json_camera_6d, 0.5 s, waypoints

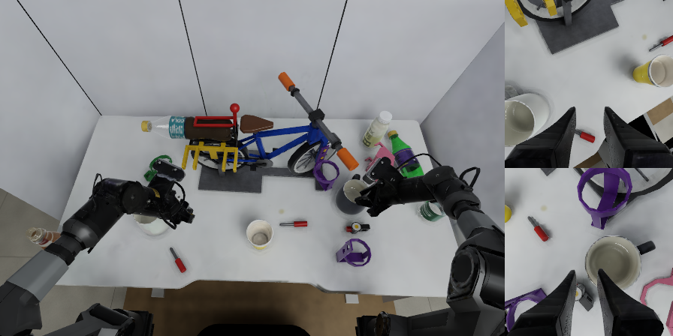R 298 80 780, -46 21 86, 64 -59 49, 23. L -172 102 708, 30 25 92, 86 34 -37, 31. Camera 850, -1 -49 -87
{"right": {"position": [0.298, 0.080, 0.780], "rotation": [-0.614, -0.778, -0.132, 0.643, -0.591, 0.487], "gripper": 0.023}, "left": {"position": [-0.172, 0.102, 0.708], "rotation": [0.408, -0.905, 0.119, 0.863, 0.340, -0.373], "gripper": 0.031}}

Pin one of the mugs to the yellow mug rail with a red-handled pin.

{"right": {"position": [0.297, 0.083, 0.785], "rotation": [-0.614, -0.779, -0.126, 0.636, -0.583, 0.506], "gripper": 0.023}, "left": {"position": [-0.165, 0.135, 0.711], "rotation": [0.753, -0.657, 0.033, 0.616, 0.687, -0.384], "gripper": 0.030}}
